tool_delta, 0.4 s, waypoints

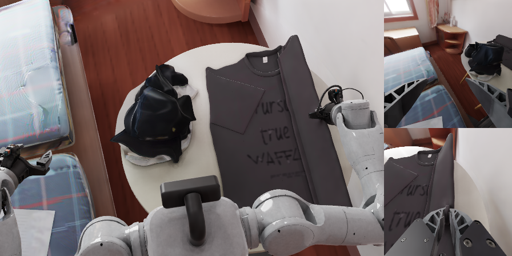R 435 1406 792, -13 82 56, 99 6 14, 9. L -452 1247 578, 19 58 79, 97 1 -24, 79. Camera 1500, 0 89 46, 100 0 0

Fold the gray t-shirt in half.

R545424441494503495491
